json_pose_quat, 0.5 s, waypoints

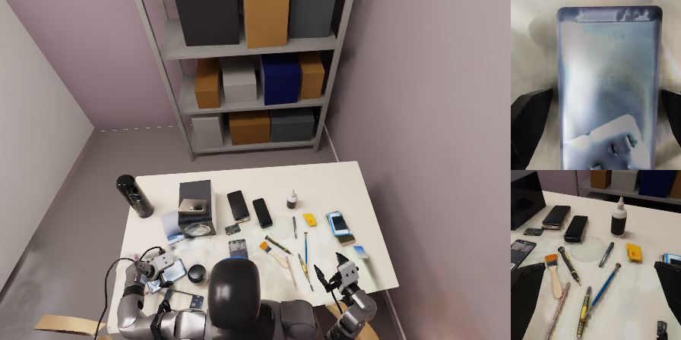R 169 -268 200, 88 40 -27, 41 -91 -3, 82. L 223 301 13, 17 -36 -92, -89 -46 2, 80. Camera -107 -44 1135, 57 -1 -82, -6 -100 -3
{"right": {"position": [0.169, -0.268, 0.200], "rotation": [0.139, -0.780, -0.156, -0.590], "gripper": 0.082}, "left": {"position": [0.223, 0.301, 0.013], "rotation": [0.111, 0.838, -0.508, 0.167], "gripper": 0.080}}

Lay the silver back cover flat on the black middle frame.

{"right": {"position": [0.169, -0.268, 0.201]}, "left": {"position": [0.220, 0.301, 0.010], "rotation": [0.113, 0.839, -0.507, 0.162], "gripper": 0.029}}
